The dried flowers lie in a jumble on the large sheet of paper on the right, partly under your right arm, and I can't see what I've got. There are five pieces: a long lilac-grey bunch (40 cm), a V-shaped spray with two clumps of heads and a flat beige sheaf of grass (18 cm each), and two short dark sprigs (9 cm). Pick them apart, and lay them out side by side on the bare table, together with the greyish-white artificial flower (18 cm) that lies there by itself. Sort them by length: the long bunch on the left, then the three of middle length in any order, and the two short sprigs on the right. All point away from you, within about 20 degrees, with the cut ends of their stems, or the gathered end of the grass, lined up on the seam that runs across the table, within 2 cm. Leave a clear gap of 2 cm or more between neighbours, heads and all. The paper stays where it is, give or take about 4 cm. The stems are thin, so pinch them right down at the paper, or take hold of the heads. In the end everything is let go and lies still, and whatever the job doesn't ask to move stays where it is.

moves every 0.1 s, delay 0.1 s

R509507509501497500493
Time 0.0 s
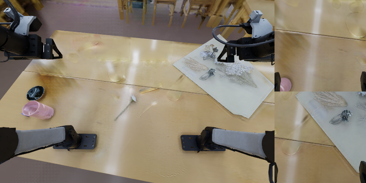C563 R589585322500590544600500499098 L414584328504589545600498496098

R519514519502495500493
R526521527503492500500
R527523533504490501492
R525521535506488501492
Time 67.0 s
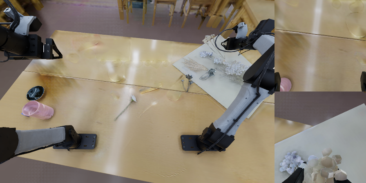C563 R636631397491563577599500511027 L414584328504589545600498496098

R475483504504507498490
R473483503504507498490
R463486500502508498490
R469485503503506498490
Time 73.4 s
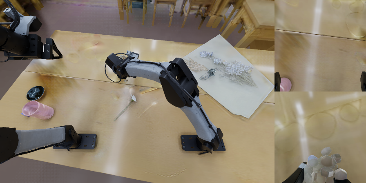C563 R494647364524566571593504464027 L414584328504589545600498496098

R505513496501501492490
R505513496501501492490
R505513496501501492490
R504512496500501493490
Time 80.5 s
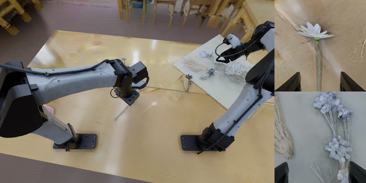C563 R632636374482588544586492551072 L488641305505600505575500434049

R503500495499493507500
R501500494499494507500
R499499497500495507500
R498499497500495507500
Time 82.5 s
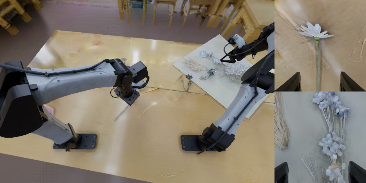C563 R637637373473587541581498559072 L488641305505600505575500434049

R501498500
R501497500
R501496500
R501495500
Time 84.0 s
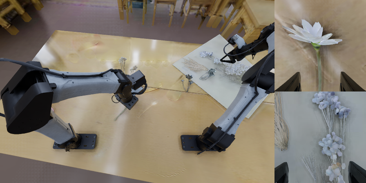C563 R637637373473587541581498559072 L487654304504600504575500434049

L496513500
L496514499
L495515499
L494516499
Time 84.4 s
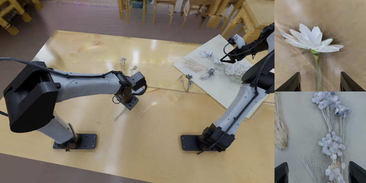C563 R637637373473587541581498558072 L487657304505600505575500434049

L494512499
L494509498
L495507498
L494506498
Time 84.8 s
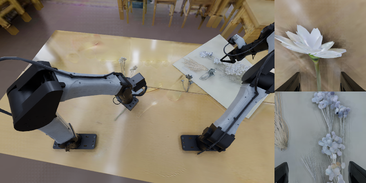C563 R637637373473587541581498558072 L488658305505600505575499434049

L493506498
L493506498
L494505498
L497503499
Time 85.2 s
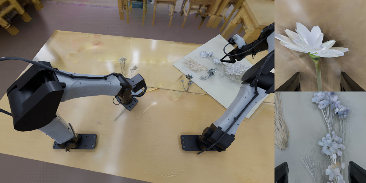C563 R637637373473587541581498558072 L487659304504600504575500434049

L498502500
L498502500
L498502500
L499502500
L499502500
L499502500
L498502500
L498502500
L498502500
L499502500
L499502500500500501460
L498502500500500501460
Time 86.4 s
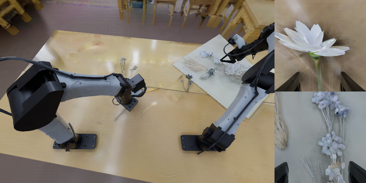C563 R637637373473587541581497558072 L486659304504600505575500434030

L499502499499499501471
L498501499499499501492
L498502498
L498502498
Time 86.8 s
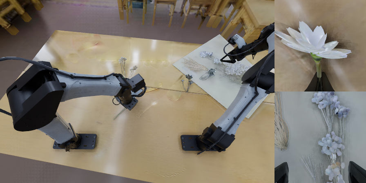C563 R637637373473587541581497558072 L487659304504600505575500434003

L498501498
L498487498
L499473499
L500459499
L503447502
L505453504503500496498
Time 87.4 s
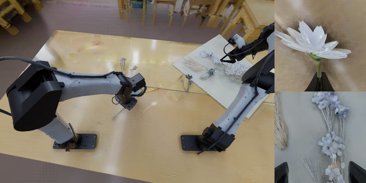C563 R637637373473587541581497558072 L485656303500600502575501434003

L504464503503500496498
L502477501502500497498
L503483502502500497498
L505483504503500496498
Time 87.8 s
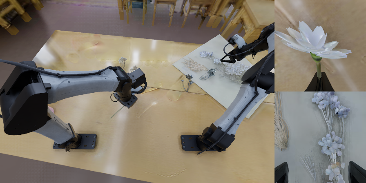C563 R637637373473587541581497558072 L485650303500600502575501434003

L507483505503500496498
L507484505503500496498
L506487504503500496498
L503493502
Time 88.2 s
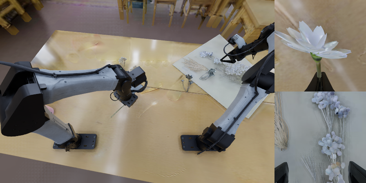C563 R637637373473587541581497558072 L486647304503600504575501434003

hold
L500502499
L500502499
L500502499
L500502500
L500502500
L500502500
L500502499
L500502499
L499502500
L492499513499496501498
L485495525499493501498
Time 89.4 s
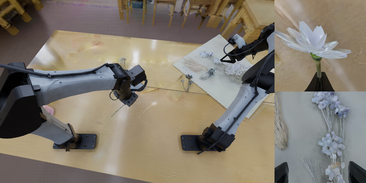C563 R637637373473587541581497558072 L486645305504600505575500434003

L481492536500491500498
L480491539500491500498
L480492537499493501498
L481494536498494501498
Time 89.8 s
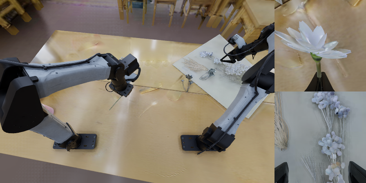C563 R637637373473587541581497558072 L480641318505600507584500445003

L480495536498494501498
L480496536498494501498
L480497535498494501498
L480498535498493501498
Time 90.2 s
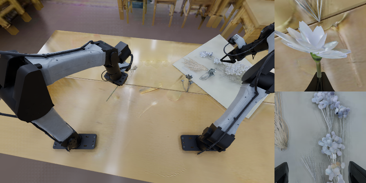C563 R637637373473587541581497558072 L473639331504600507589500454003

L480500535498493501498
L480501535498493501498
L480504536498493501498
L480506536498493501498
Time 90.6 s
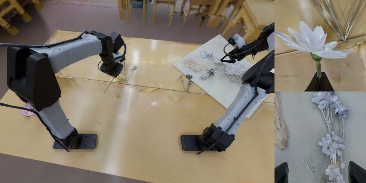C563 R637637373473587541581497558072 L467638344503600508593500464003

L480508536497493500498
L480510536497493500498
L480512536498493500498
L480514535498493500498
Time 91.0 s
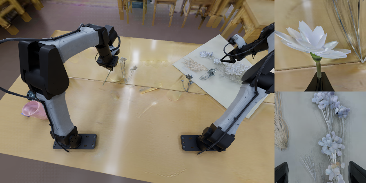C563 R637637373473587541581497558072 L460640358502600508597500474003

L481516534498493500498
L481518534498492500498
L482519533497492500498
L488515521497495500498
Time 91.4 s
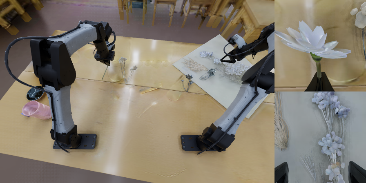C563 R637637373473587541581497558072 L453644370501600508599500483003

L490518515497496500498
L492521509497496500498
L493522512498496500498
L495523512498497500498
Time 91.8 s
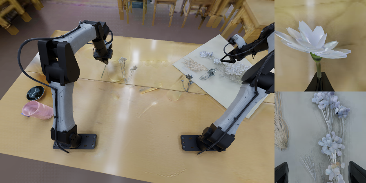C563 R637637373473587541581497558072 L450649374500600506599500487003

L495520511499497500498
L496517508
L499515506
L500515505
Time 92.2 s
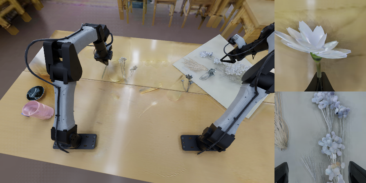C563 R637637373473587541581497558072 L449653376500600506599500489003

L500518503
L499521501
L499523499
L499522498
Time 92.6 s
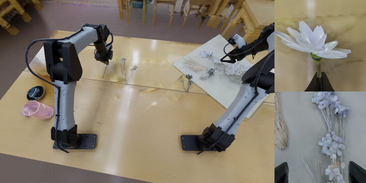C563 R637637373473587541581497558072 L450654378501600508599500489003

L499518498
L499515498
L499514497
L498514497
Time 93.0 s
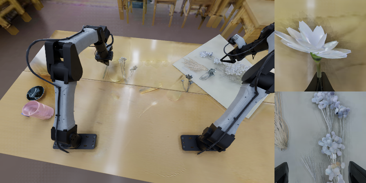C563 R637637373473587541581497558072 L450655378501600508599500489003

L498514497497499500498
L499512497
L499509498
L500504499
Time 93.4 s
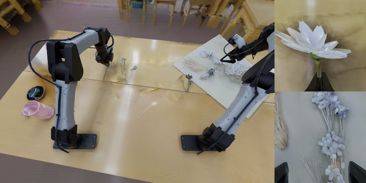C563 R637637373473587541581497558072 L449659377500600505599500489003

L500499500
hold
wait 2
L500499500500500500527
L500498500500500500527
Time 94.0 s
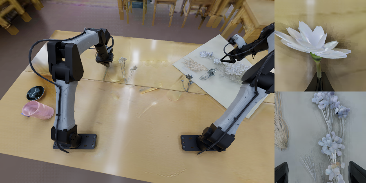C563 R637637373473587541581497558072 L449659377501600505599500490010

L500499500500500500519
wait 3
L500484498
L500469496
L501456496
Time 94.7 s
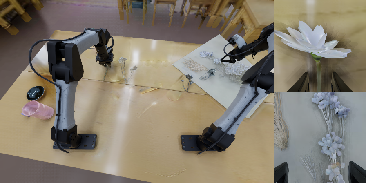C563 R637637373473587541581497558072 L449658376500600503599500490029

L502451487503503500511
L502451475504505500511
L502453463504507500506
L502461475506506499500
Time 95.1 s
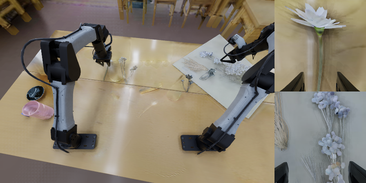C563 R637637373473587541581497558072 L447649369500600502599500489040

L506467477507508499510
L507473474507509499510
L507474465506510499506
L507474475506508499500
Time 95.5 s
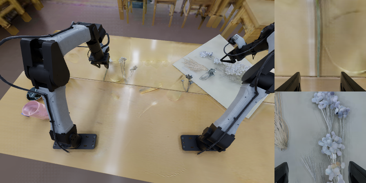C563 R637637373473587541581497558072 L447643358500600502599500484049

R501509506501499499500 L507470478508508498511
R501517513503499498500 L507471476508509498511
R502525519504500498500 L506473464506510499506
R501526516503500499500 L506476473506509499500
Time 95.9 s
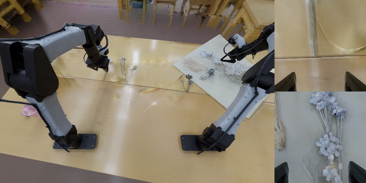C563 R639637375475587543581494558072 L448637349501600505598500478060

R498530516 L506475473506509498509
R496536516 L505476470506508498509
R496544517 L505476461505509499505
R495545513497499502500 L506478471505508499500
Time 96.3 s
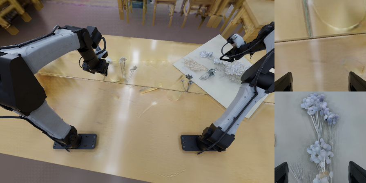C563 R639638379477585547581490558072 L448632340502600508596500473069

R495546510496500503500 L505477471505508498500
R495541508497500502500 L503480467504509499500
R496539508 L503481460503509499500
R495540506497500502500 L504480467503509499500
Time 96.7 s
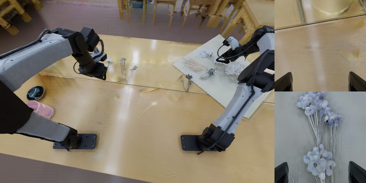C563 R639644382477585547581490558072 L449627331504599511595500467069

R494541504495500503500 L503481472503508499500
R494540502494500503500 L502486475502507499500
R494538501494500503500 L502489475501506500500
R495532501494500503500 L502489477502506500500
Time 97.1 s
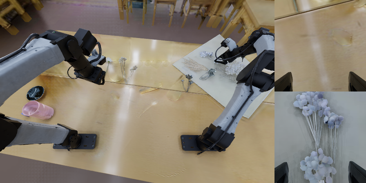C563 R638648383476585546581491558072 L449622322506599513593500462069

R496528502495500502500 L502490481502505499500
R496526501495500502500 L501492484502504500500
R494529498494500503500 L500492486501504500500
R493530498494500503500 L501492487502504500500
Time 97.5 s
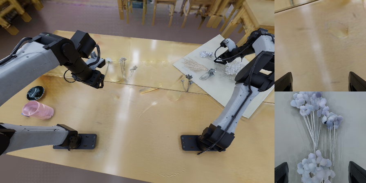C563 R639649384476586546581491558072 L450620317506599513591500459069

R493530499494500503500 L500492488502504500500
R493530499494500503500 L501492487502504499500
R494529499494500503500 L501493490502503499500
R495528498494500503500 L500495492502503500500
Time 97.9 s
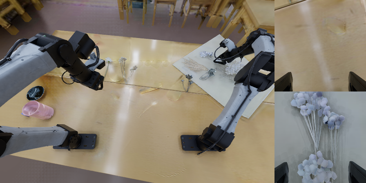C563 R638650384476586545581492558072 L450619315507599513590500457069

R495528498494500503500 L501496495
R495528497495500503500 L501497496
R495525497495500503500 L501497496
R496517497497500502500 L500497496
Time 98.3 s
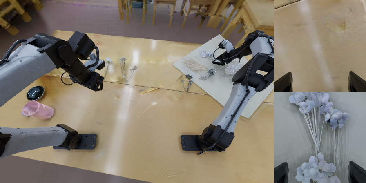C563 R638654384475587543581495558072 L450619314507599513590500457069

R498508499 L500497497
L500497499
hold
hold
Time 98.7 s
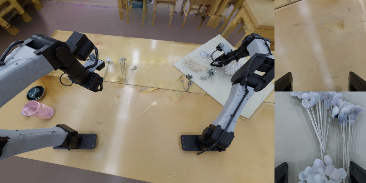C563 R637657383473587541581498558072 L450618313508599515590500456069

hold
hold
R500499501500500499460
R500499501500500499460
R501499500500500499460
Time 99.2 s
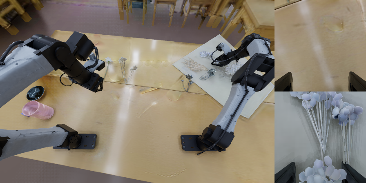C563 R637657383473587541581498558044 L450618313508599515589500455069

R501499500500500499467
R501499500500500500476
R501499499500500500481
R501499499500500500481
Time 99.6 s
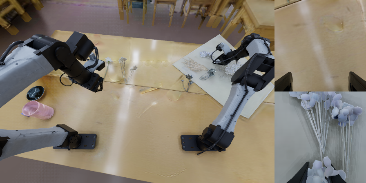C563 R637657383473587541581497558020 L450618313508599515589500455069

R501499499500500500481
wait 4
R501487500503500498490
R501475500506500497490
R499458497507500497490
R499441497507500497490
R499427498508500496490
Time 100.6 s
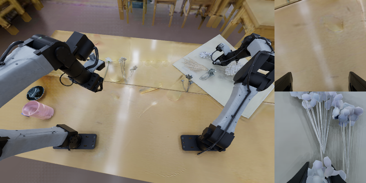C563 R635654381474587542581497558020 L450618313508599515589500455069

R497422495507500497490
R497438495506500498490
R498457496504500498490
R497475497
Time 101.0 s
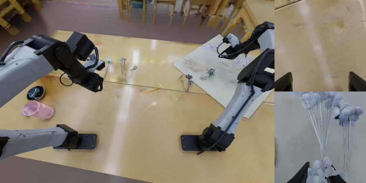C563 R635638381476586546581491558020 L450618313508599515589500455069

R498484499
R500485500
R501484501503500499490
R501484502503499499490
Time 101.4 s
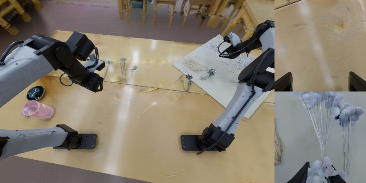C563 R635637380476586545581493558020 L450618313508599515589500455069

R500486502503499499490
R500489502
R499497500
hold
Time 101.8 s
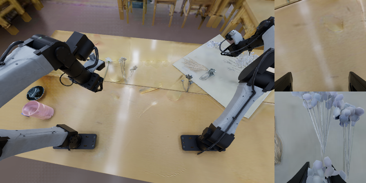C563 R635634380477586546581490558020 L450618313508599515589500455069

hold
hold
R485497495501504501490
R472494490500509501490
R463490486500513501490
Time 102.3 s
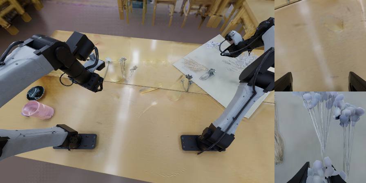C563 R631636376475586544582495557020 L450618313508599515589500455069

R472484500504511497490
R474489503504512496490
R475499499502515497490
R470506491499517499490
